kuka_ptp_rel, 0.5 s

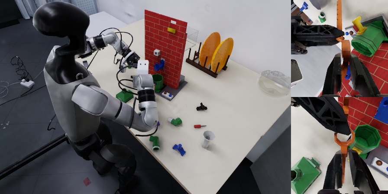R joints -48 -37 28 -22 75 68 -26, 314 -2 92, 57 54 -63, 71 -70 4, 10. L joints -64 47 -35 18 92 -63 22, 333 27 114, 21 -83 -51, 58 53 -62, 11. Camera -118 -534 683, 44 54 -72, 77 -64 0

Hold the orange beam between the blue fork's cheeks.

R: PTP_REL {A1 0.04, A2 -0.25, A3 -0.08, A4 -0.18, A5 0.22, A6 -0.20, A7 0.05}
R: GRIP(24.7)
L: PTP_REL {A1 0.00, A2 -0.30, A3 0.21, A4 0.17, A5 -0.04, A6 -0.55, A7 -0.35}
L: GRIP(0.0)
